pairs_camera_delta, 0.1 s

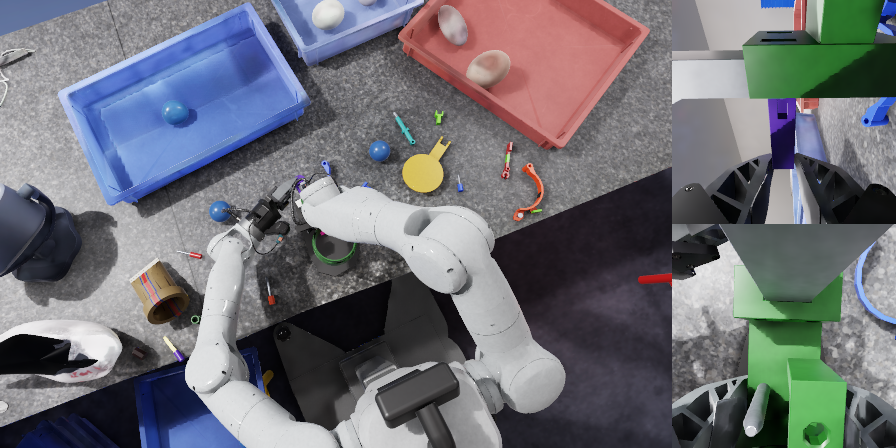R -38 -6 1160, -8 11 99, 87 -48 12, 44. L -113 -115 1166, 63 -75 19, -2 23 97, 14. Camera 1257, 0 -24 -97

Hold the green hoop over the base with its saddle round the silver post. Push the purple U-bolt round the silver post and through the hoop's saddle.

R: position x=+0 y=+0 z=+0 grip=-44 | L: position x=+2 y=+4 z=-2 rotation rx=+0.1 ry=+0.2 rz=-0.1 grip=-14
